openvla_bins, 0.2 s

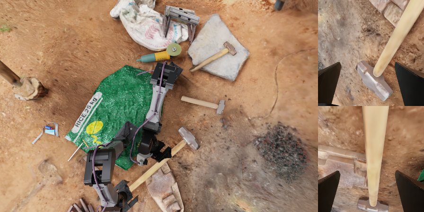R -158 489 964, 10 33 94, -63 -71 32, 87. L 26 267 922, 30 83 48, -70 -15 70, 86. Camera 1160, 0 -17 -98

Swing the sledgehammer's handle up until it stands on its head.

124 132 137 128 126 129 251 128 128 128 128 128 127 255
